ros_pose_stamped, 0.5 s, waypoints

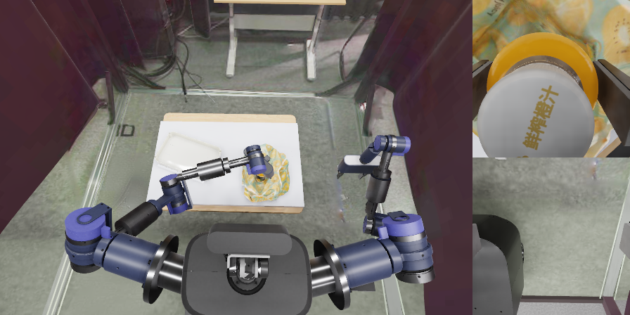R 411 -475 185, 2 1 -100, 1 -100 -1, 90. L 471 -86 114, 18 -19 -97, -73 -69 0, 60. Camera -122 16 1380, 46 2 -89, 2 -100 -1
right_pose: {position: {x: 0.4114, y: -0.4746, z: 0.1853}, orientation: {x: -1.000, y: -0.004, z: -0.009, w: 0.005}}
right_gripper: {position: 0.0896}
left_pose: {position: {x: 0.4708, y: -0.0860, z: 0.1136}, orientation: {x: 0.910, y: -0.393, z: 0.119, w: 0.051}}
left_gripper: {position: 0.0604}

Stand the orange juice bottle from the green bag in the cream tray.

right_pose: {position: {x: 0.4123, y: -0.4766, z: 0.1853}, orientation: {x: -1.000, y: -0.004, z: -0.009, w: 0.005}}
left_pose: {position: {x: 0.4714, y: -0.0845, z: 0.1965}, orientation: {x: 0.910, y: -0.394, z: 0.118, w: 0.050}}
left_gripper: {position: 0.0198}
